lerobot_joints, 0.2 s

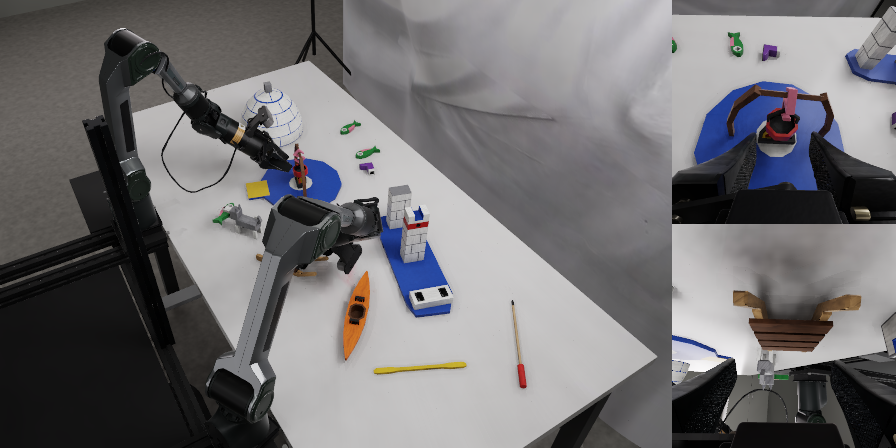R joints 11 128 -79 57 65 52, 267 30 58, -39 65 -66, -85 -53 -2, 86. L joints 16 102 -32 64 -34 -43, 366 282 84, 70 -34 -63, -30 -94 18, 49. Camera -127 -825 1009, 36 63 -69, 86 -50 0
{"right_j1.pos": 11.2, "right_j2.pos": 128.0, "right_j3.pos": -78.7, "right_j4.pos": 56.5, "right_j5.pos": 64.7, "right_j6.pos": 51.6, "right_grip.pos": 86, "left_j1.pos": 16.4, "left_j2.pos": 101.7, "left_j3.pos": -31.6, "left_j4.pos": 64.0, "left_j5.pos": -34.4, "left_j6.pos": -43.3, "left_grip.pos": 49}

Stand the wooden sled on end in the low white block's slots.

{"right_j1.pos": 10.6, "right_j2.pos": 128.0, "right_j3.pos": -78.1, "right_j4.pos": 57.2, "right_j5.pos": 65.7, "right_j6.pos": 51.6, "right_grip.pos": 88, "left_j1.pos": 16.5, "left_j2.pos": 101.8, "left_j3.pos": -31.6, "left_j4.pos": 64.3, "left_j5.pos": -34.5, "left_j6.pos": -44.1, "left_grip.pos": 50}
